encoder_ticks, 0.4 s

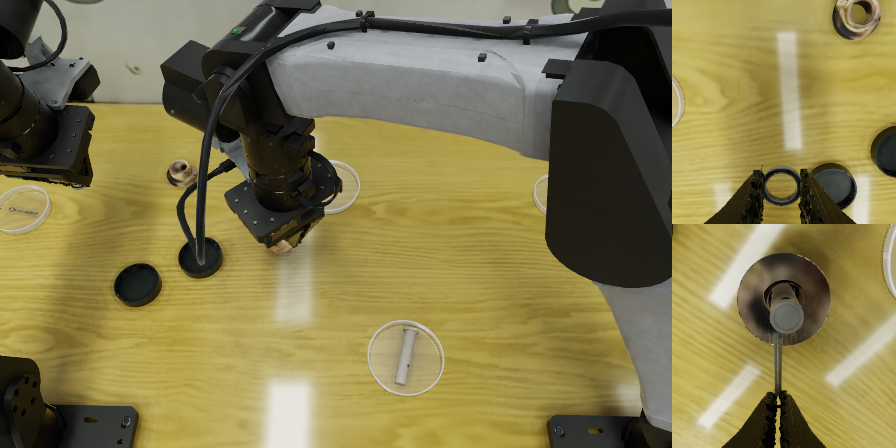R joints 60 127 109 -73 0 20, 211 59 72, 0 -1 -100, 64 -77 1, 5. L joints -4 75 58 -61 0 -1, 254 296 122, 20 -1 -98, -6 -100 0, 20. Camera -86 1 564, 54 2 -84, 2 -100 0
2733,3489,3288,1220,2053,2278,5,2005,2900,2708,1356,2047,2041,20

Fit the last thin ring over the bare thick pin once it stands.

2733,3489,3288,1198,2042,2334,0,2005,2900,2708,1356,2047,2041,0
